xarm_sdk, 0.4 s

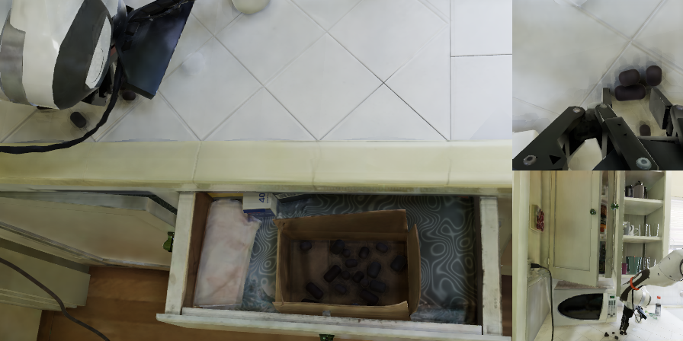R 672 -96 22, 18 24 -95, -75 66 3, 42. Camera 174 -311 711, 38 11 -92, -35 -90 -26
arm.set_servo_cartesian([672.2, -95.9, 21.6, 178.2, 17.5, -131.9])
arm.set_gripper_position(410)

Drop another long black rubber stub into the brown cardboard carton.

arm.set_servo_cartesian([672.0, -96.6, 22.6, 178.1, 17.5, -132.0])
arm.set_gripper_position(367)
